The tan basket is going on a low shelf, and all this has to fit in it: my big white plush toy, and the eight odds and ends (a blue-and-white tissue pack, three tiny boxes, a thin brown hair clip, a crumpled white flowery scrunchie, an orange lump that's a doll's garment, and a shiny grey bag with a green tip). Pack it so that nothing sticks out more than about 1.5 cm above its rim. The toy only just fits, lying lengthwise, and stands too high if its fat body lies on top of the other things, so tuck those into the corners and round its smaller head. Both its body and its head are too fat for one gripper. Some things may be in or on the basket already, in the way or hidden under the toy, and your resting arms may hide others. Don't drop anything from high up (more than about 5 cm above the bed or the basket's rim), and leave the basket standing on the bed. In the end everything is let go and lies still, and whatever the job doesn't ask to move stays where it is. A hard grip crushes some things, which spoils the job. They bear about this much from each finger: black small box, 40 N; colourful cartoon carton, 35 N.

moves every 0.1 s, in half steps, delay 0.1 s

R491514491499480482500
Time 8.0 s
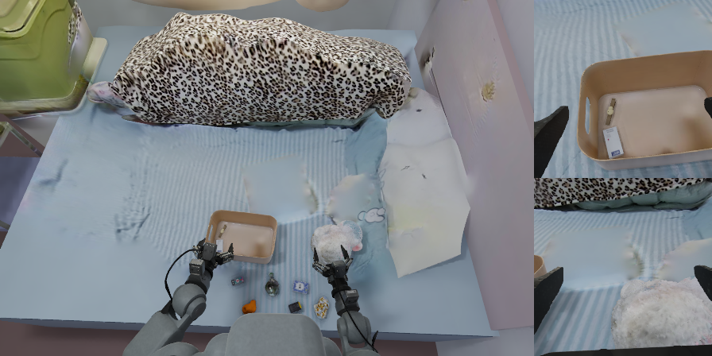C562 R557796338488529595599502512101e576769175 L456795342515559579598499482101e388759210

R483528481499460464500
R488536475499454454500
R486538473499452454500
R484536475499450454495
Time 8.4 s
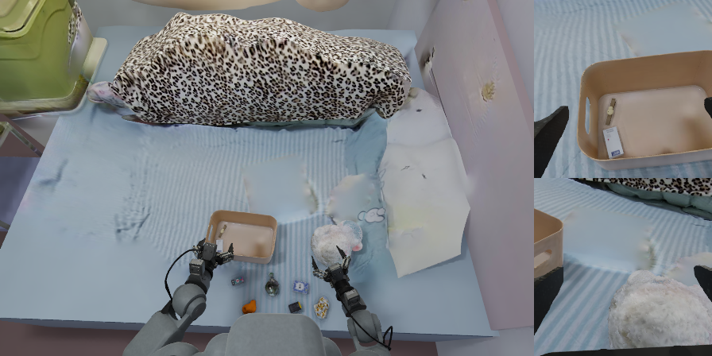C562 R553801334470535589590478538101e592764178 L456795342515559579598499482101e388759210

R486538475498450452495
R484532477501452454495
R480532477501450456500
R478534476499450456500
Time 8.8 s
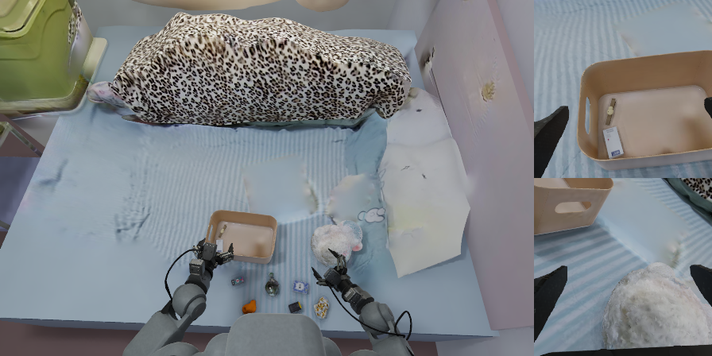C562 R550809328455549575559453566096e612756188 L456795342515559579598499482101e388759210

R480532477499450454500
R478532476499450454500
R478530478501450454500
R478532478499450456494
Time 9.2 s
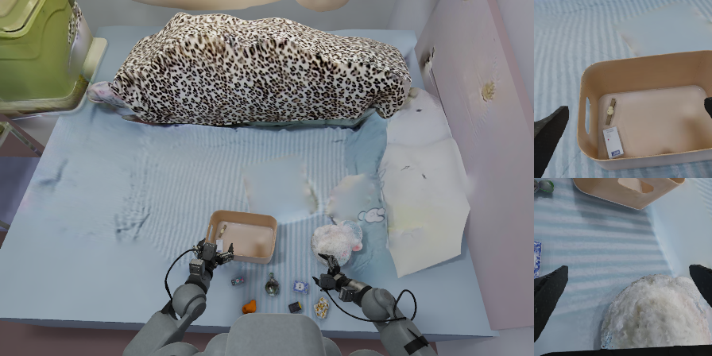C562 R546816323450566557514441580095e626749203 L456795342515559579598499482101e388759210

R480530477499450456494
R478528480501450456494
R474526478501450456500
R470526478499450456500
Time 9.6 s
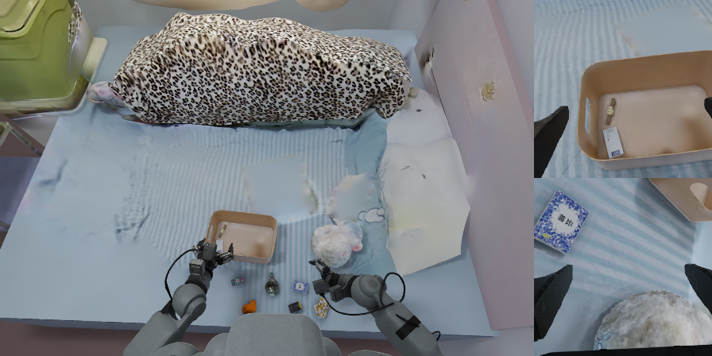C562 R544824318459582539466446577089e630749219 L456795342515559579598499482101e388759210

R468526478499448458500
R468526480499448458500
R472528478499450456500
R472530478499448456494
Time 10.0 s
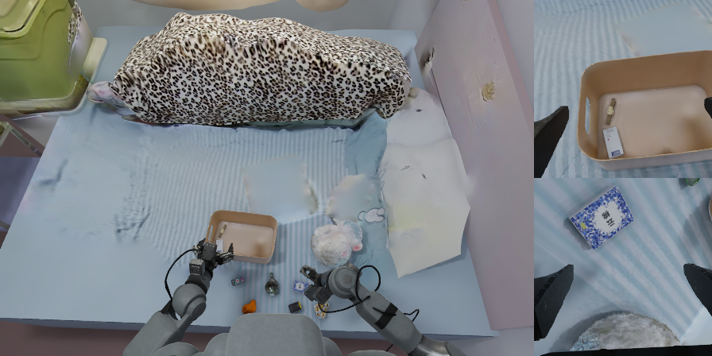C562 R540831313477594526426466558088e625758235 L456795342515559579598499482101e388759210

R474532478499448458494e455530594
R479526484500460468494e470510582
R487518489500472476500
R491516491498476478500
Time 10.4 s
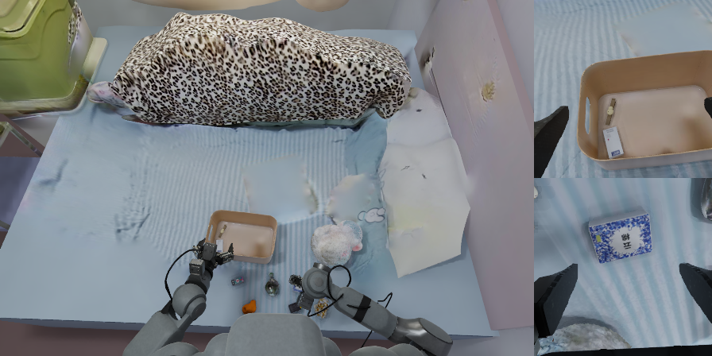C562 R535836308496598521406489532082e617764251 L456795342515559579598499482101e388759210

R489516489498476478500e494454607
R498508500501488486500e500460576
R502502504502496496500
hold
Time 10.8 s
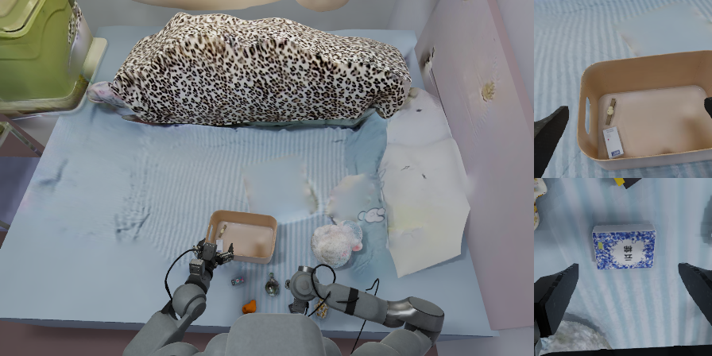C562 R534838307504598521402500520081e615759264 L456795342515559579598499482101e388759210

hold
hold
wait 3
R502520506
R505542510
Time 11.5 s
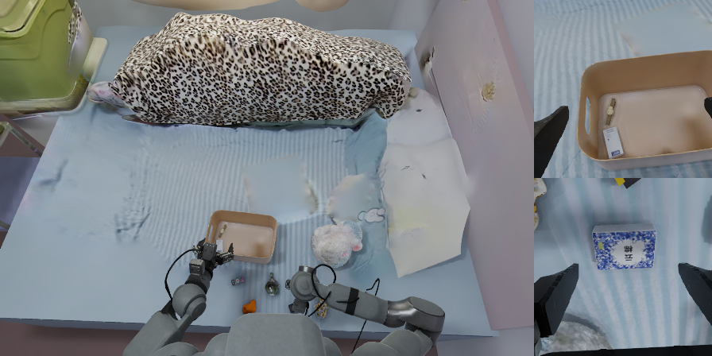C562 R534839307503598521402499521081e616759265 L456795342515559579598499482101e388759210

R509554507
R506554502e495494516
R502542502e498488524
R506530506
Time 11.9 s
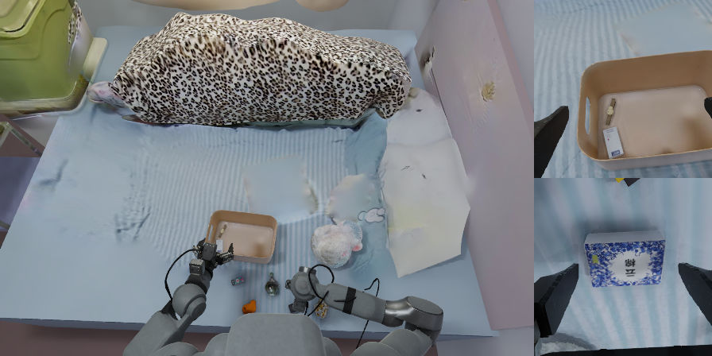C562 R535848308503598521402499521081e615759265 L456795342515559579598499482101e388759210

R502516504500500498460
R498506500500500498460
R498500500500500500467e499492514
R500500500500500500484e501490512
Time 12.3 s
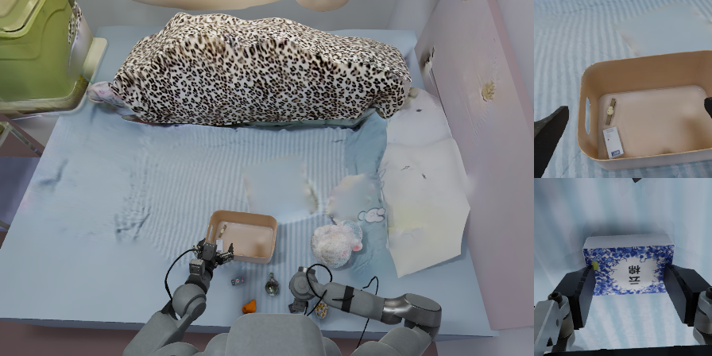C562 R535851309504598520402500521053e615758267 L456795342515559579598499482101e388759210

R502500502500498500484
R500500500500500500484
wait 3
R500480496 L507512485494506504500
R498458494 L516524471487514509500
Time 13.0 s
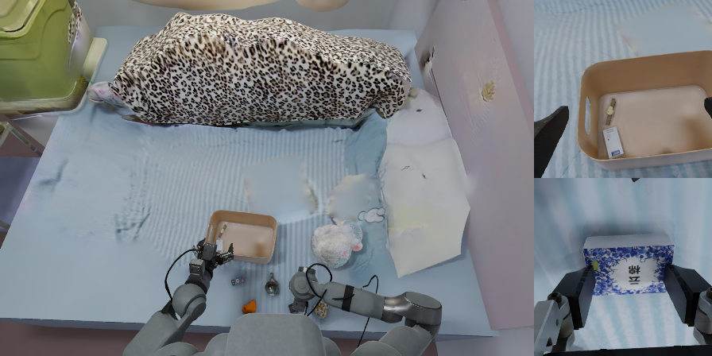C562 R535851309504598520402500521054e615757268 L456796342515560579598499481101e387758210

R493424492 L528540450479524516493e449450544
R491404493e518456527 L534546439477528520493e440442561
R489382491502498504490e521440539 L530546442477526520488
R493368488502494502490 L528538450481524513491
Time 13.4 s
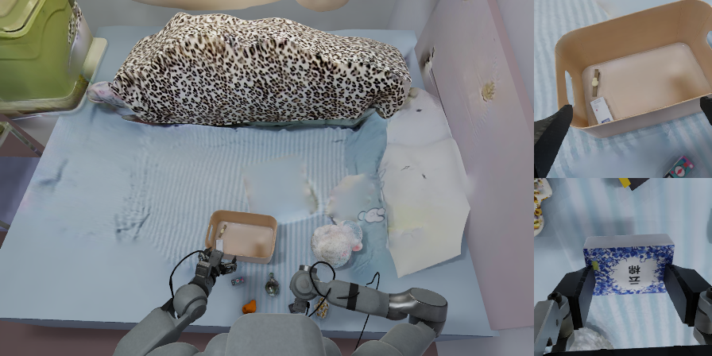C562 R535836306504598519402500521054e617751272 L461805331519573566594506466094e379750219

R482372505502468500490 L525532458483522513494e456438587
R474380526500442496490e498384578 L525536456481522515500e463438599
R459420563498432496490e476406578 L519530464485520515492
R443450598500434496490 L516526469489516511492
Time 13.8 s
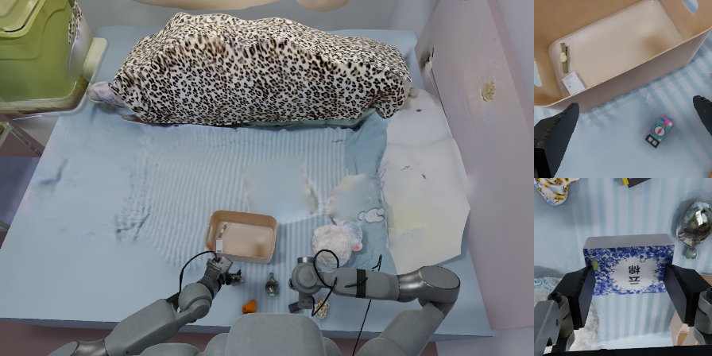C562 R531813307500599517400501494054e618733285 L466812322521582553587509452087e372740235

R444476608498438494490 L514524471489514511494
R440482611496438496490 L512526469487514511500e496464577
R455486590496452496490e448440556 L512524473489516511500
R467488571498466498490e450390556 L510524475489514511500
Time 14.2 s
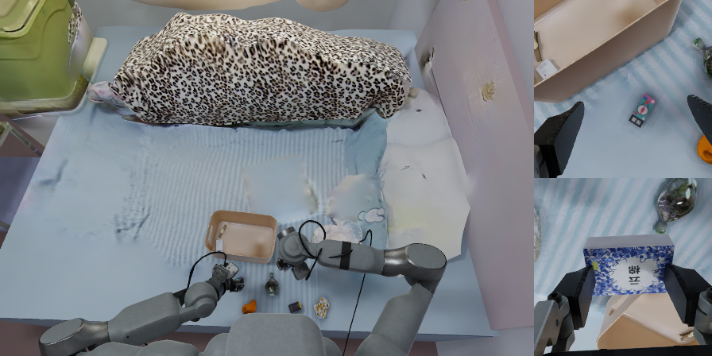C562 R518808325495599512414502449054e607721299 L469817315520588543581510442080e371734249

R478492560500468496490 L516530467487516513493
R485490561501468492490 L519534462485520515493
R491488567501468490490e374298529 L521536458483522515495e532462612
R493488567501468492490e367336512 L517534463483522515500
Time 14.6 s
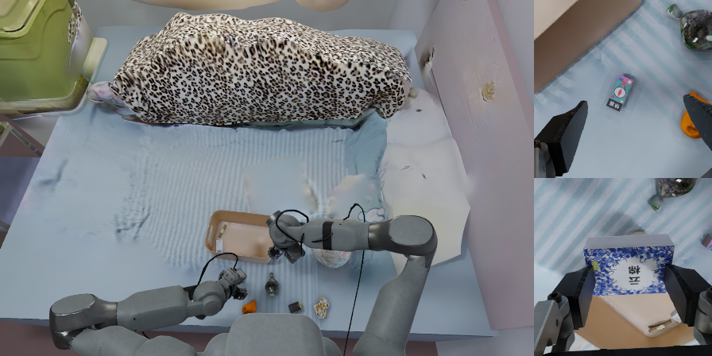C562 R510807334492599508429500430054e592693309 L473824307517594530573509432075e374729266

R495488571503470492490 L521544452479526520494
R487488569502472494490 L528554440476530522494
R468500579498456494490e384466505 L524550446478530522492e600464635
R459510599497442492490 L517544459481526519495e601466613
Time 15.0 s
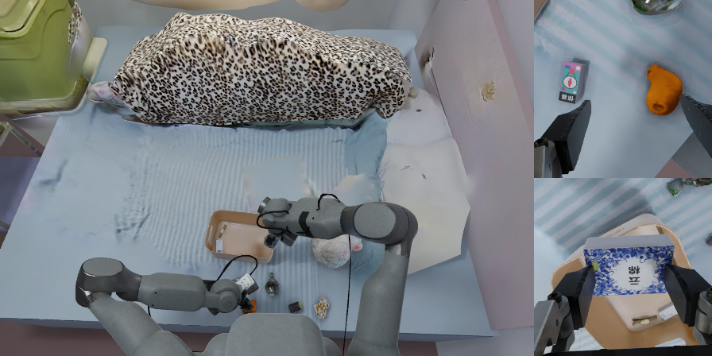C562 R505806346493600505449500414054e569673311 L479833294509599511558504418069e387724289

R468554581498442494490 L512534473487520515495
R478596550496448496490 L510528477489514511500
R491624511496470496490 L505514486492508507500e547478539
R484626499496494502490 L500504498e534466532
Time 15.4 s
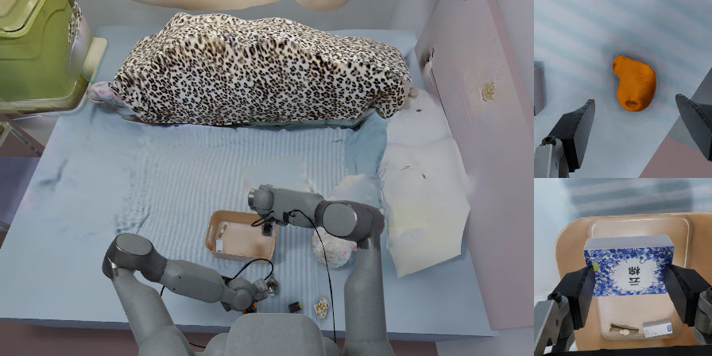C562 R501818359498600501486501401054e556684315 L482839287501600500547500412064e401721304

R487612493 L496500506
R490600495 L496502502
R488580499 Le528466520
R490568499 Le536454527
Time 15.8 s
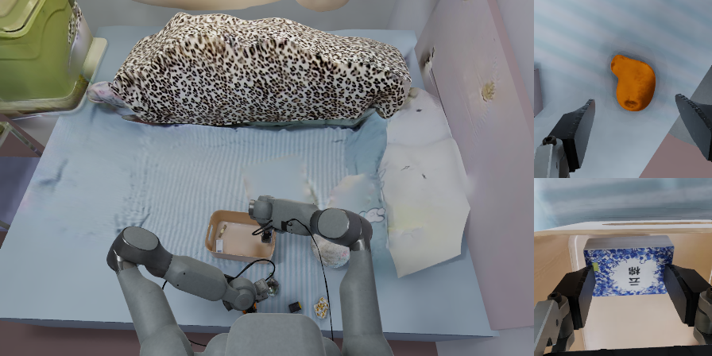C562 R500840359497600500488500401054e556705318 L482840287500600500546500411064e406717308

R492548499 L494498506
R492534497
R492516499500500502514 Le538458523
R494506496500500502514 Le552446530
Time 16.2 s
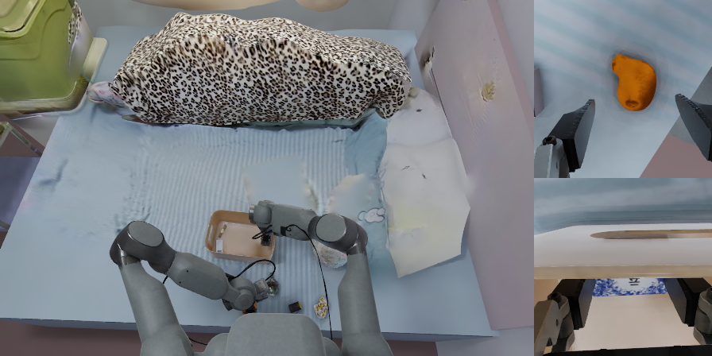C562 R499849359497600500488499401054e556714318 L482840287500600500546500411064e410712310

R498500498500500500511 L494500506
L496500500
hold
hold
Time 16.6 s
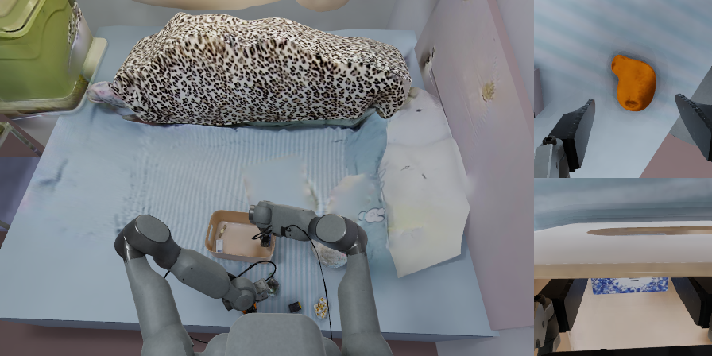C562 R498849359496600500488500401066e556715318 L482840288499600500546501411064e414708313

hold
hold
hold
hold
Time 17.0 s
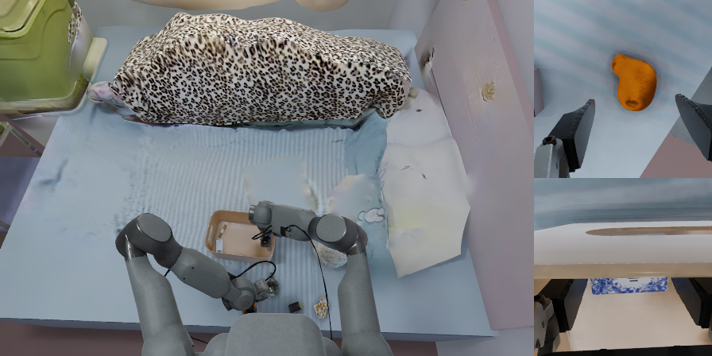C562 R498849359496600500488500401066e556715318 L482840288499600500546500411064e415706314

hold
hold
R500478502 L502522500
R500454502 L504544498
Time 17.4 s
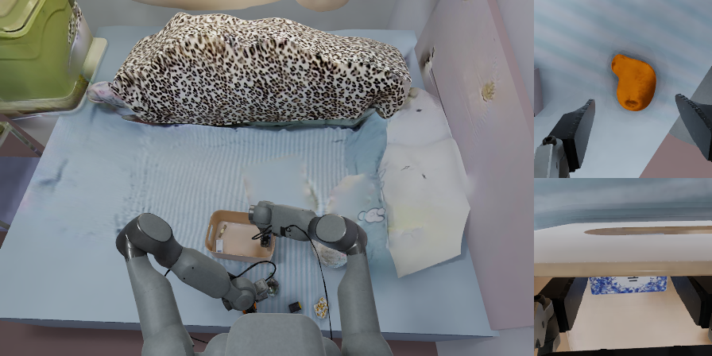C562 R498849359496600500488500401066e556715318 L482839288500600500546500411064e415706314

R503418508 L502556496
R505398510 L500552496e539520515
R505374508 L500540500e539508515
R506362506 L494530504
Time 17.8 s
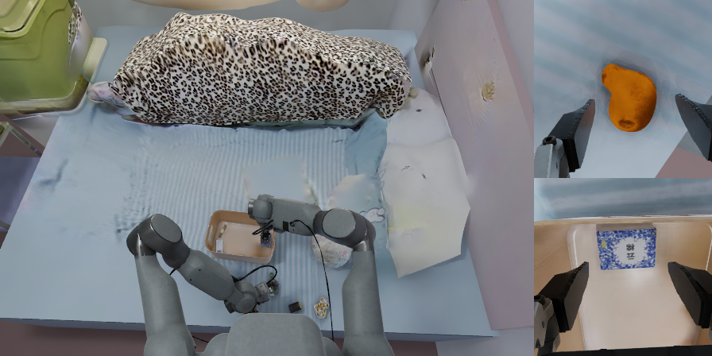C562 R499833358497600499488499401066e560703318 L483849287500600500546500411064e421712316

R549376506 L496518504502498500460
R591400505 L498508500500498500460
R616444499e570416469 L498502500500500500465e514492505
R610472498e560432467 L498502502500500500479e517490507
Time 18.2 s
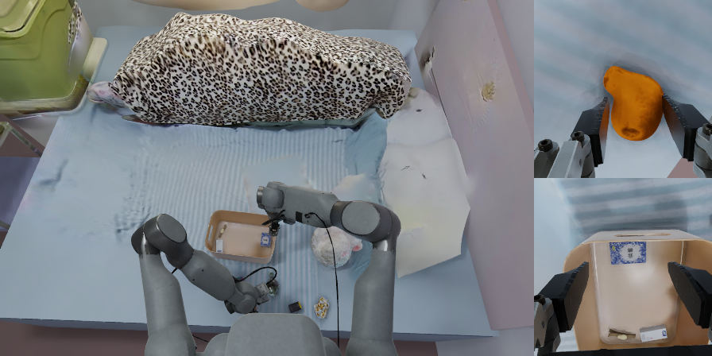C562 R510811358497600499487499401066e569683314 L483852287500600500546500411041e423713316

R606488496 L498502502500500500479
R592488499 L498502502500500500479
R566490499
R552492500e517470483
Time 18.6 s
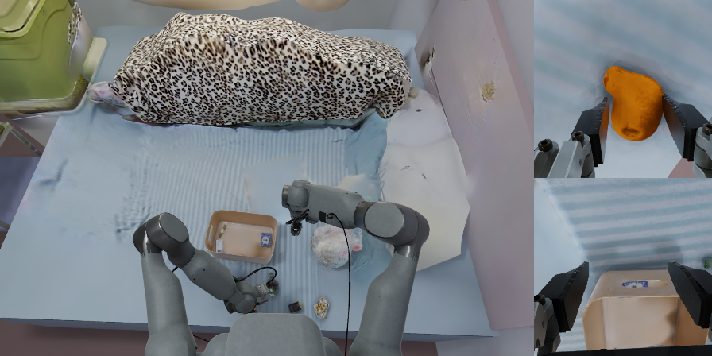C562 R529808358497600500487499401066e579674309 L483852287500600500546500411041e424712317

R528496500e501476490
R512496505
R496498504
R496498504
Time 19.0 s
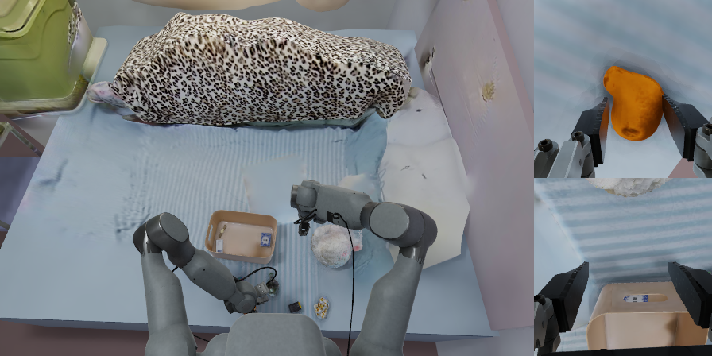C562 R535808357497600499487499401066e580671308 L483852287500600500546500411041e424712317

R496498504
R496498504
R498498504
hold
hold
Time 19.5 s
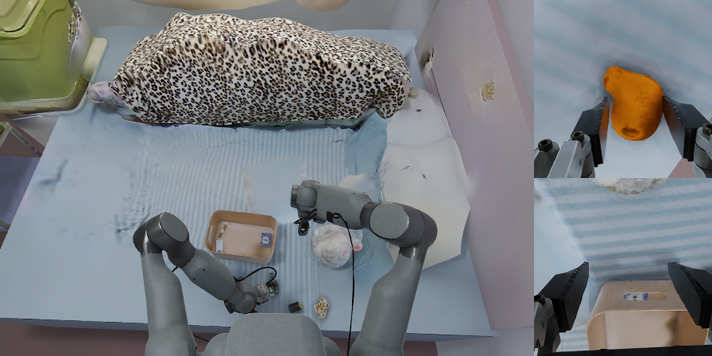C562 R534807357497600500488499401066e580671307 L483852287500600500546500411041e424711317

hold
L500478500
L500458500
L500428506504508500490
L503410512506516500490
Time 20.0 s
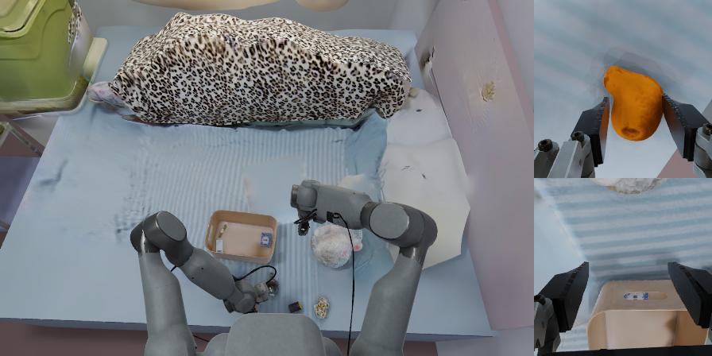C562 R534807357497600500488499401066e580671307 L482847287500600500545500411041e423706317

L505398542508522499490
L505394568508526499490e505364484
L504416608512528499490e514370479
L500440630514528501490
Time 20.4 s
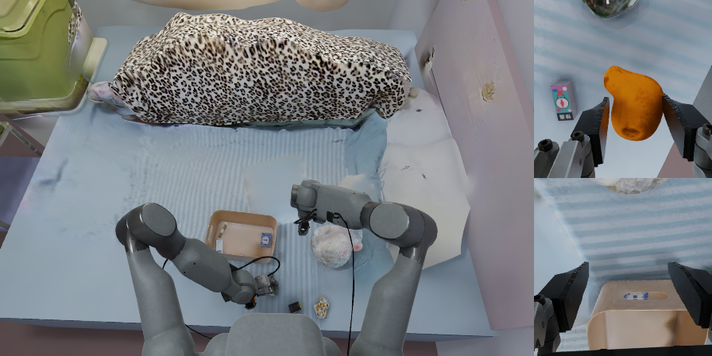C562 R534807357497600500488499401066e580671307 L483828296501600504530504405041e422688315

L496460641514526501490
L499466642512526501490
L497468643512524501490e539440489
L497468647512524501490e549444490
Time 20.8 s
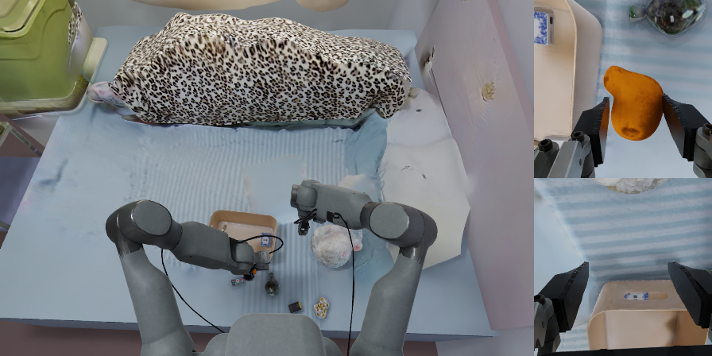C562 R534807358497600500488499401066e580671307 L484820321503599511510511401041e425673311

L495472647512526503490
L497478649512524503490
L502512638512524501490
L504544630512526501490e514564531
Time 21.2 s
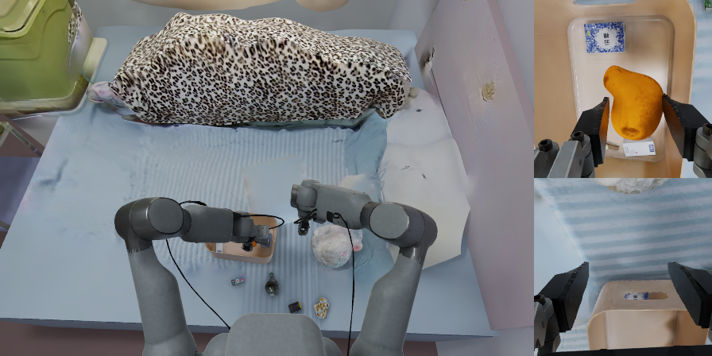C562 R534807358497600500488499401066e580671307 L485816349505598518490518402041e433669311

L501584588508524501490e503596538
L508604560508522497490
L510604529506520500490
L505596518506518502490e499594518
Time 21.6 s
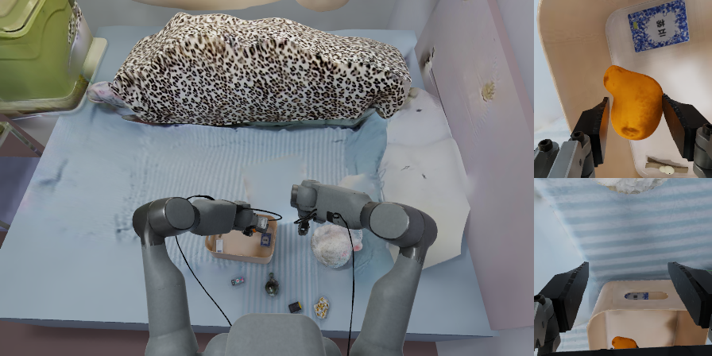C562 R534807358497600500488499401066e580671307 L486832367509597524473525407041e435684317

L505578514504512500490e485586511
L504568506500504498490
L506546506
L506532506
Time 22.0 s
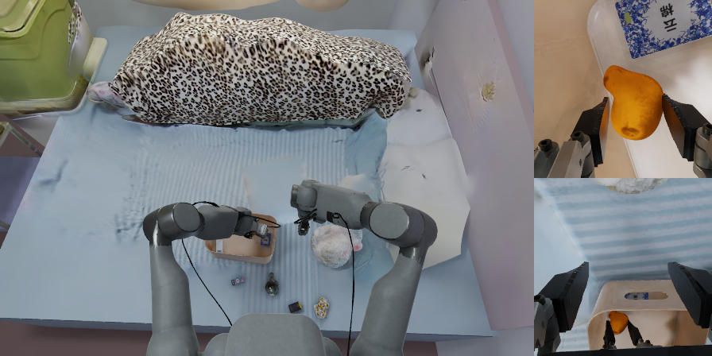C562 R534807358497600500488499401066e580671307 L486846369510596525466527410041e435698320

L502516504500502500514e482532497
L502506502500502500514e474526496
L504502500500498498512
L504502498500498500506
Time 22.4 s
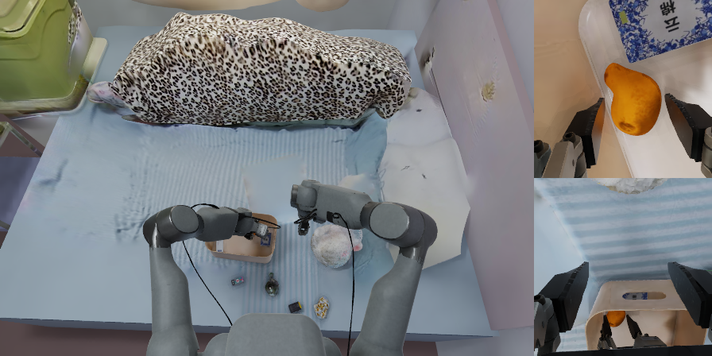C562 R534807358497600500488499401066e580671307 L487850370510596526465528410050e433704320

hold
L502502496
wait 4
L498478494
L495454492
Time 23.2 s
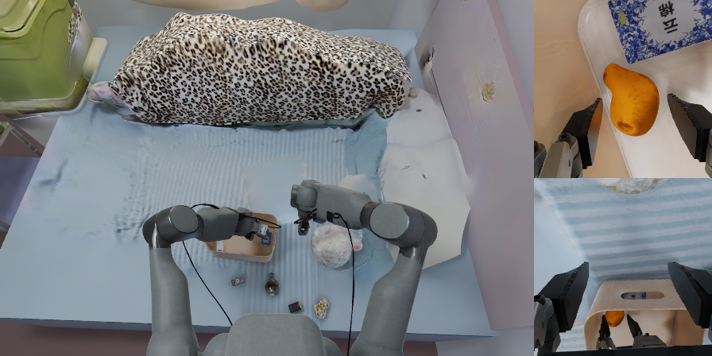C562 R534807358497600500488499401066e580671307 L487849370510596526466528410053e432703319

L493420490499480492500
L495400484499462486500e420452472
L501380464499450480500e403450459
L514370447498444476500
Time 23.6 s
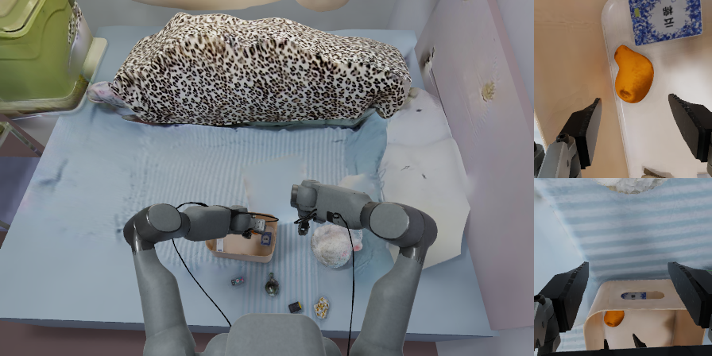C562 R534807358497600500488499401066e580671307 L484834367510596527486528405054e422695315

L526390414498444476500
L536416387498444476500
L547462356494446474506e454518475
L549490350496448476506e475544490
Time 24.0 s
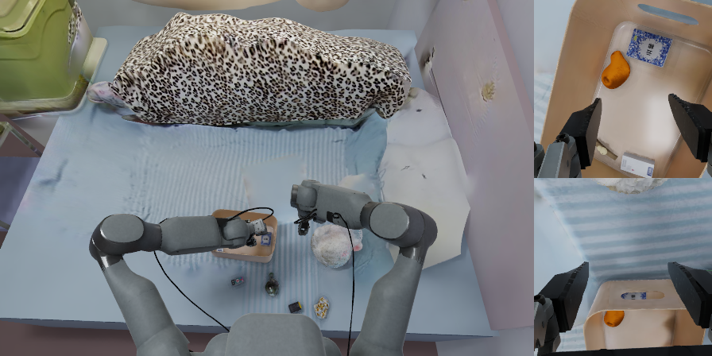C562 R534807358497600500488499401066e580671307 L487815352512594532533527410055e405693307

L547510346494446478508
L548516342492444477505
L551520348494444476507
L549524346492446477506
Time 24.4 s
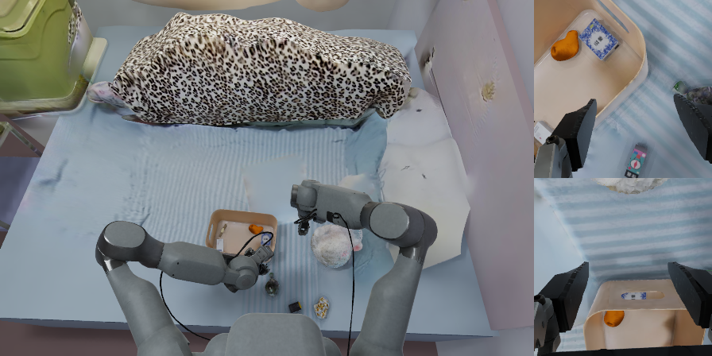C562 R534807358497600500488499401066e580671307 L495816325512592538572518433063e404706307

L545550374492452479507
L539574407493456481505
L525584454495462486505
L513584487495470490500
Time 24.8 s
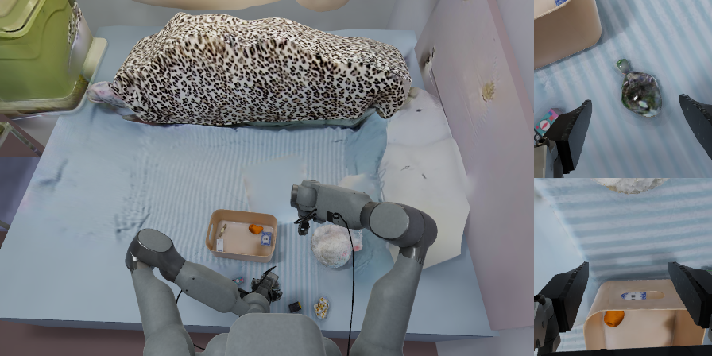C562 R534807358497600500488499401066e580671307 L503826305513591539592503462070e413729309

L505568510498482494500
L503552512
L501526508
L500510502
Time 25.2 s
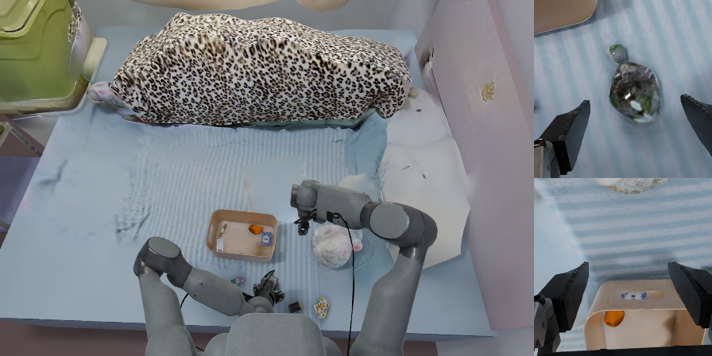C562 R534807358497600500488499401066e580671307 L504838305512591539596500472072e416738307

Le506494506
Le506494506
hold
hold
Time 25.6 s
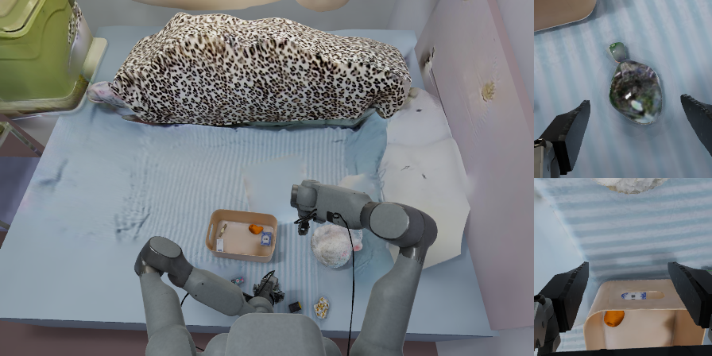C562 R534807358497600500488499401066e580671307 L504839305512591539596500472072e416738307

hold
hold
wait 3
L502522506
L505544512
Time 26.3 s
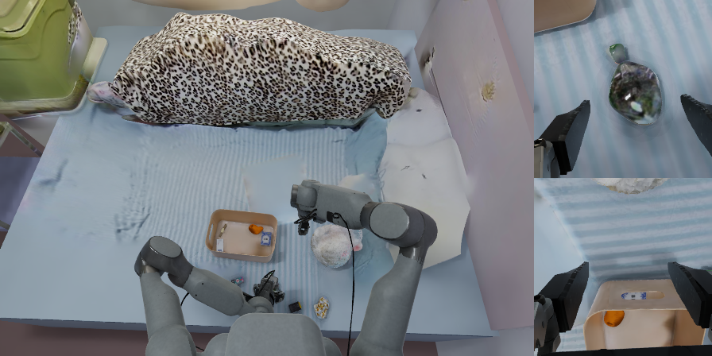C562 R534807358497600500488499401066e580671307 L504839306512591539596499472072e417738307

L503554514
L503552514
L503540510
L500530506
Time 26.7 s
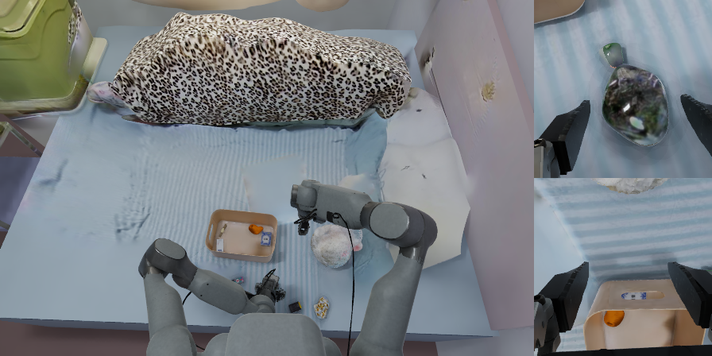C562 R534807358497600500488499401066e580671307 L506848309512591539596499473072e419741306

L500516502500502502460
L500506500500502502460
L500502498500500500468
L500502498500500500484
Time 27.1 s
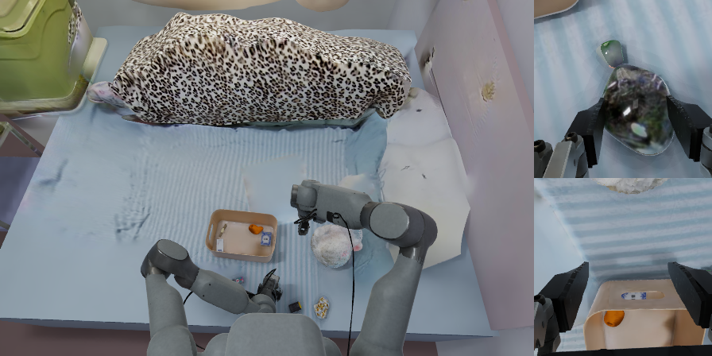C562 R534807358497600500488499401066e580671307 L506851309511591539596500472047e420743306

L500502498500500500484
L498500498500500500484
R520502503502496500500 L498478494
R540506505502492502500 L495458488
R571510505504488502500 L499424482502524496490
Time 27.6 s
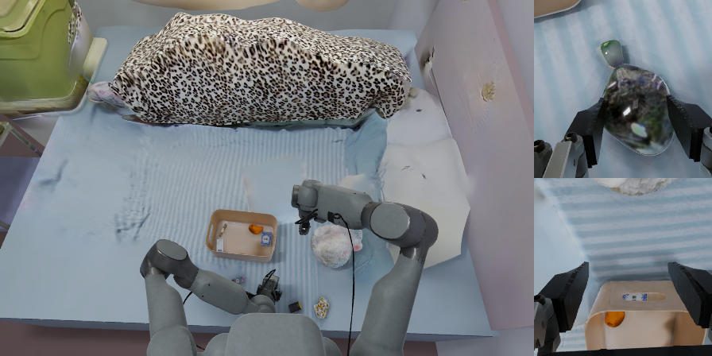C562 R536808359496600501490501400066e582671307 L505849308511591539596500472047e418741306

R587514504504486500500 L496402476502546494490
R607516504506482502500 L479382492502560494490
R619518507506478502500 L471372508504566494490e372352457
R633522506506478502495 L448392558506564494490e362352420
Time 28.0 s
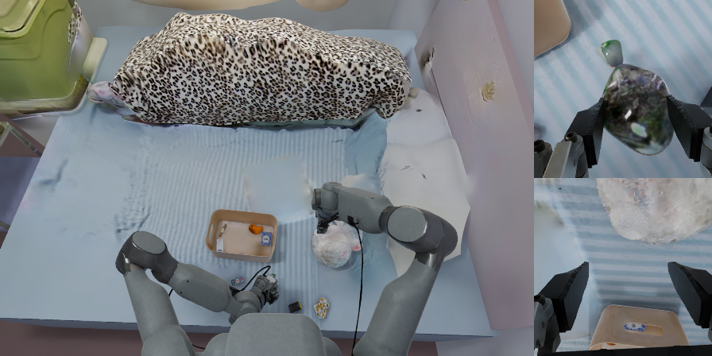C562 R554810361495600505503505400066e591670303 L503830305527591532581497441047e405723305

R631520508506478502495 L440418589505564492490
R633518512508480501495 L437454603508546495490
R629518514508480501500 L445478590506534500490
R617516511508482501500 L455490576504530500490
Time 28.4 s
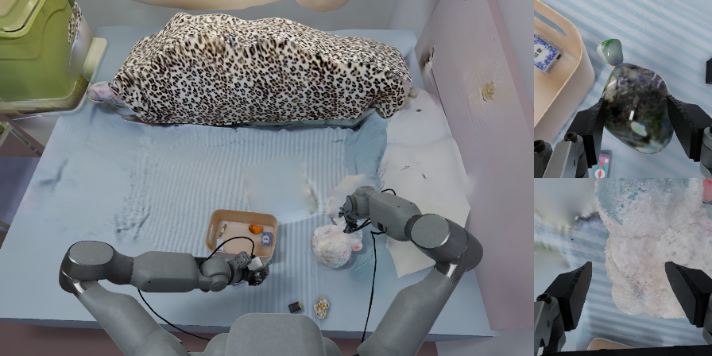C562 R580814363492599509521511403061e602672297 L495816317544588519549494413047e386700292

R607516510506484502500 L461490573504530498490
R589516505504486502500 L449488598504544496490
R579516508506490500500 L435486623504558496490
R560512504504492500500 L439502623506548500490
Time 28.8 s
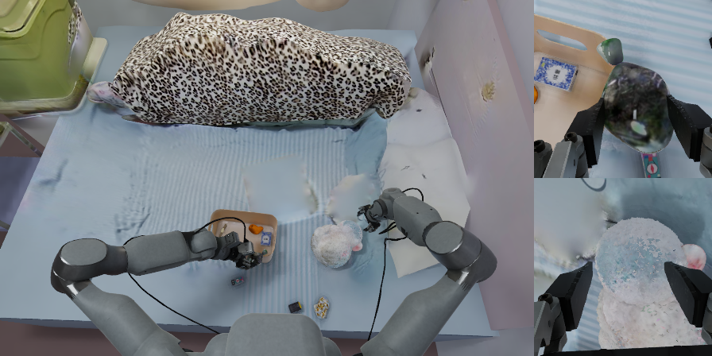C562 R599817366489599513533516407061e610675293 L488814330551586503518493402047e386694291

R548510500502492500500 L455518598506534500490
R526506500 L471530564504530498490e539530541
R512506497 L471532562502530500490e541538539
R502504496 L497568540502544496490
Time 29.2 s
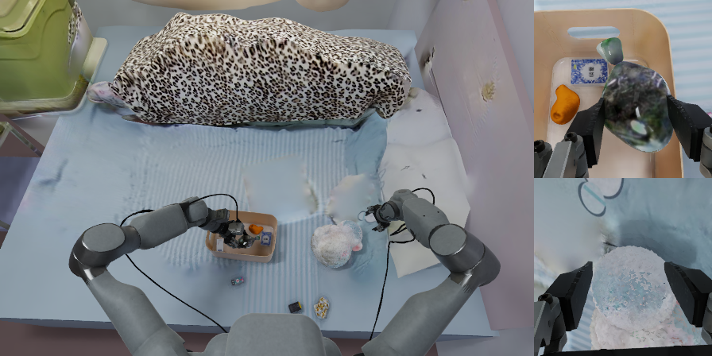C562 R607818367489598515537518409061e612677292 L480817346552585491490496401047e396696301

R502504496 L520604523506556494490
R502504496e490496507 L525618490502554496490
R502504496e489496509 L525602484502548498490
L523580488502536498490
